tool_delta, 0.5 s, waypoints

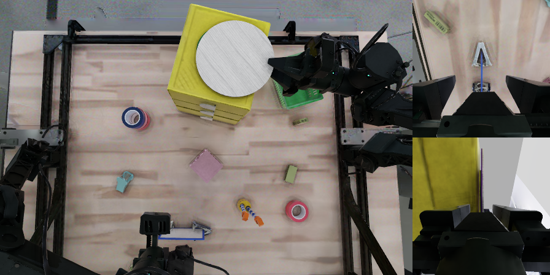R 147 472 193, -98 0 21, 0 -100 0, 34. L -105 572 -220, -1 100 0, 2 0 100, 78. Camera 699, 2 100 8, 100 -2 0

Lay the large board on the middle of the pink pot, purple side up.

R500513502500499500466 L500500500500499499501
